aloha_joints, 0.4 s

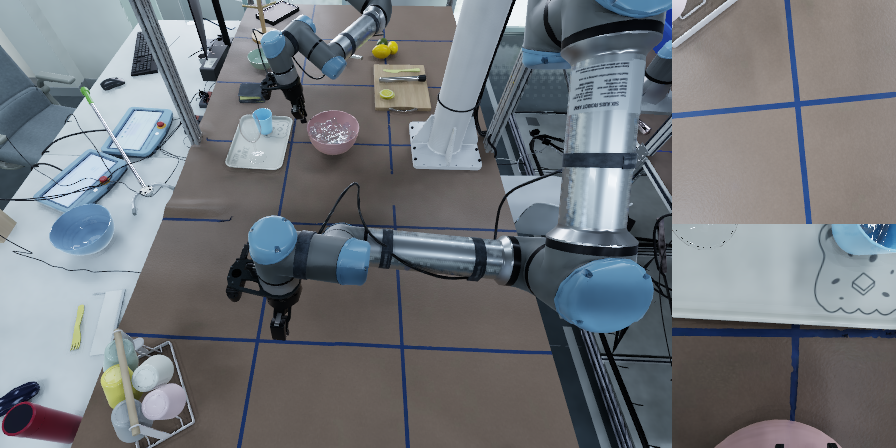R joints 40 -23 61 -102 125 53, 541 -4 129, -23 -6 -97, 2 -100 6, 32. L joints -89 -89 -95 -92 -136 0, 494 806 232, 3 1 -100, -8 -100 -1, 88. Camera 366 1113 1017, 3 -58 -82, -100 -4 -1
[-1.549, -1.547, -1.659, -1.610, -2.365, 0.000, 1.00, 0.693, -0.409, 1.065, -1.778, 2.179, 0.920, 0.37]

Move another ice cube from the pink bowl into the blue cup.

[-1.549, -1.547, -1.659, -1.610, -2.365, 0.000, 1.00, 0.544, -0.457, 1.290, -2.064, 2.223, 1.000, 0.37]
